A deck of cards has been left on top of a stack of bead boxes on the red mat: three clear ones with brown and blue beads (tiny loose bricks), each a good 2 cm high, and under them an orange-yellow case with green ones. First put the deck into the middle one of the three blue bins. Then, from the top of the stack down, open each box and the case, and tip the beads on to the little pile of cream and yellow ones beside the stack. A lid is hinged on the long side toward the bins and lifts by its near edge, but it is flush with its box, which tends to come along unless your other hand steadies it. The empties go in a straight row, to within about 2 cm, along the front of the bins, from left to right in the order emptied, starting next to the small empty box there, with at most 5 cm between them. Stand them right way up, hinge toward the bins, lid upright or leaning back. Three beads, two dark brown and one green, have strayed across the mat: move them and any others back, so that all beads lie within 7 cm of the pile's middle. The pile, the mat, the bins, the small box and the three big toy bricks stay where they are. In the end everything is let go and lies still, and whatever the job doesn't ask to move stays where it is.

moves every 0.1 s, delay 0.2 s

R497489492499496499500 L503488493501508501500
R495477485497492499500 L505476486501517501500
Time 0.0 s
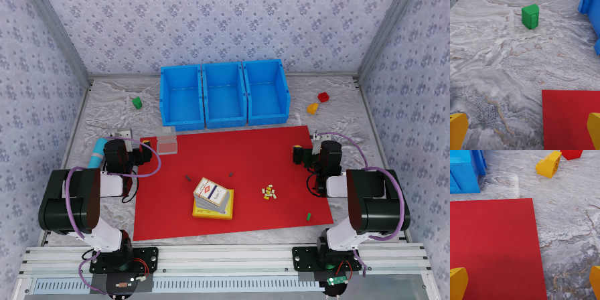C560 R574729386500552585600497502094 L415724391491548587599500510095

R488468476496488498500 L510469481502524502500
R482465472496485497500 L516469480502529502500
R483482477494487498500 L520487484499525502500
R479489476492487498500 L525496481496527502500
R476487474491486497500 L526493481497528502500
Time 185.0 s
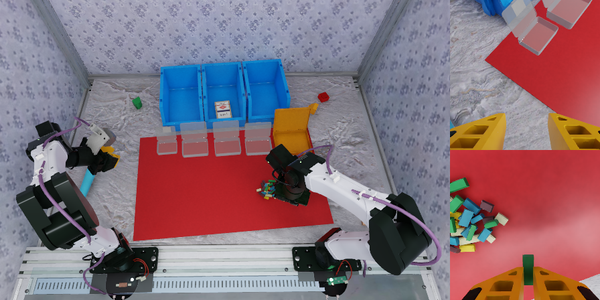C560 R544727337504600508593499463007 L413707368554571545566498425033

R487518516504504499500
R492517512504503499500
R496512510504503499500
R499509507504502499500
R501509504502502498514
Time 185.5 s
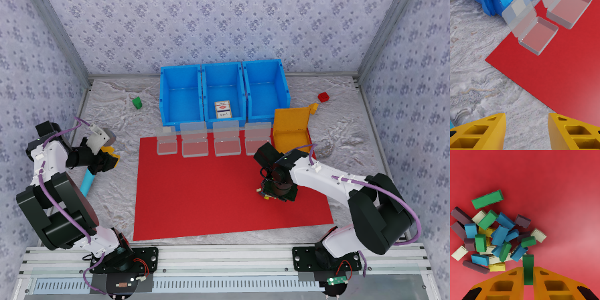C560 R539731341502599510592502462007 L413707368554571545566498425033

R502509503501502497511
R503509502501502497506
R503509502501502497500
R503507501501502497500
R503506499
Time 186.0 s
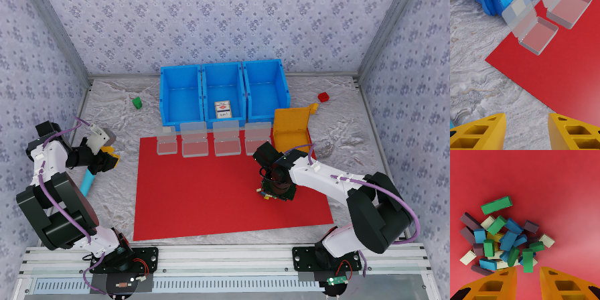C560 R538732342502599512592503461017 L413707368554571545566498425033

R504494498
R503481498
R508470501503493499500
R512459505507486500500
R521458510511480501500
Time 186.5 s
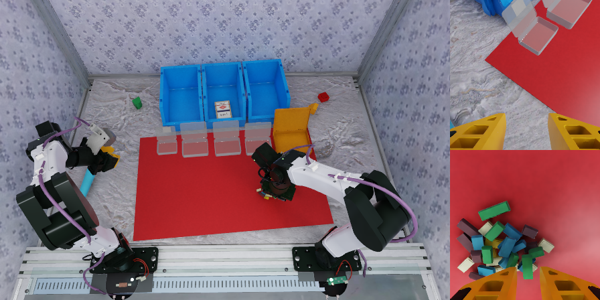C560 R539730343504599514592502461017 L413707368554571545566498425033

R528461514512476500500
R533469517512474499500
R535477515511472497500
R534483514511470497500
R530485514511468499500
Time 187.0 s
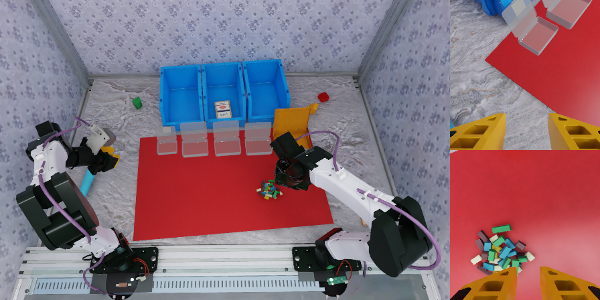C560 R551718350500595530598506481017 L413707368554571545566498425033

R524484519513466501500
R521483522515465503500
R519483524517464504500
R517483525518463504500
R514482525519464504500
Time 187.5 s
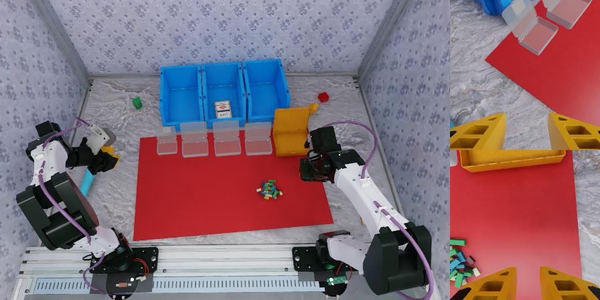C560 R567716355494593537600505504017 L413707368554571545566498425033

R509482524518466504500
R505484522517469504500
R498484519514475503500
R497480520515479503500
R498478520515482503500
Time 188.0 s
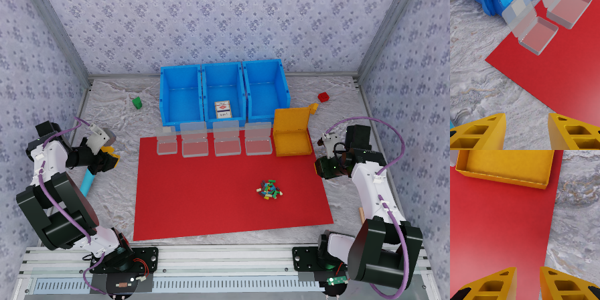C560 R576716359481589542595506531017 L413707368554571545566498425033

R501478521515484503500
R502479520514486503500
R501479519514486503500
R501479518514487503500
R501479518513487503500
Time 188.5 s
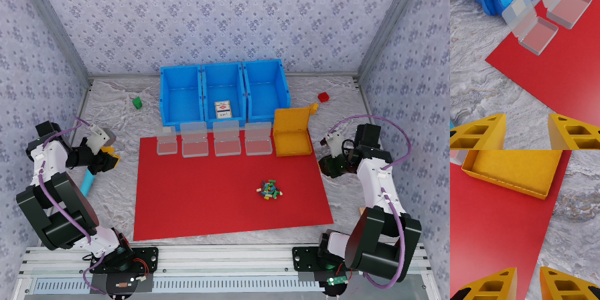C560 R578716362475586544591505542017 L413707368554571545566498425033

R500479517513488503500
R498479516512490503500
R496480513511492503500
R495481513510493503500
R496481512509494503500
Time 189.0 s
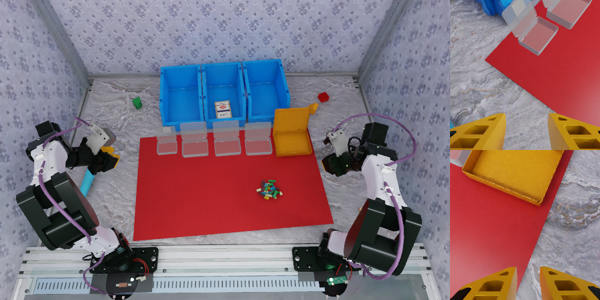C560 R580715363472584545588504548017 L413707368554571545566498425033

R496481512509494503500
R496481512509495503500
R495485509508495503500
R495491506505497503500
R497494503503498502500
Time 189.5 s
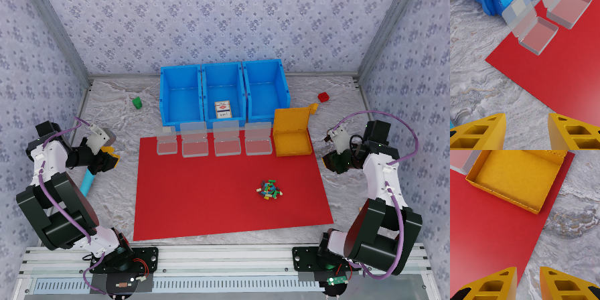C560 R580712366469581549586502552017 L413707368554571545566498425033

R499496502
R500497502
hold
hold
hold
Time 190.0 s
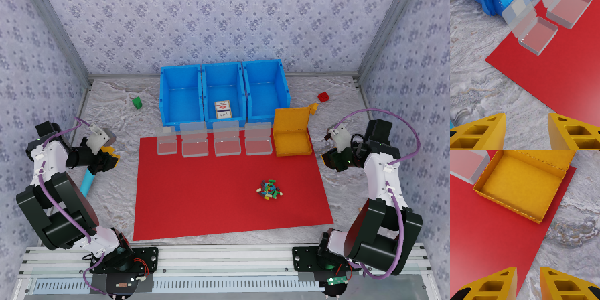C560 R579710367466580550585502553017 L413707368554571545566498425033

hold
R500500500500500499540 L500500500500500500540
R500500500500500499540 L500500500500500500540
R501500500500500500540 L500500500500500500540
R501501499500501500538 L500500500500500500522
R501500499500500500529 L500500500500500500513
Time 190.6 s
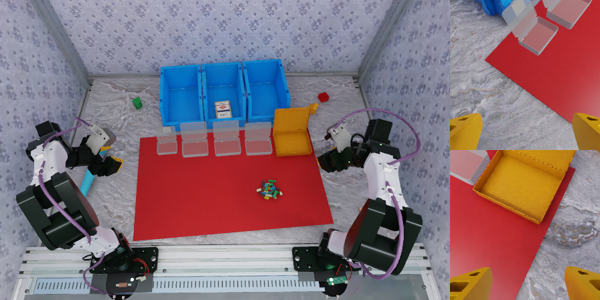C560 R579710367466580550585502553065 L413707368554571545566498425081

R500501499500500500511
hold
hold
hold
hold
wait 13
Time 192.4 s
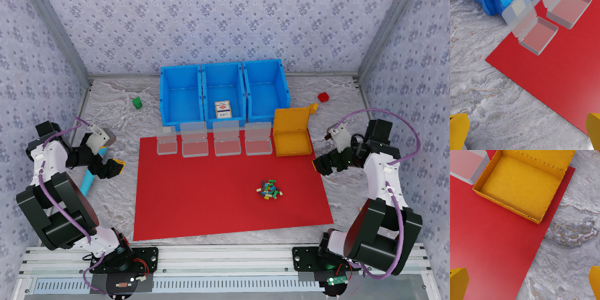C560 R579710367467580550585502553093 L413707368554571545566498425092

done
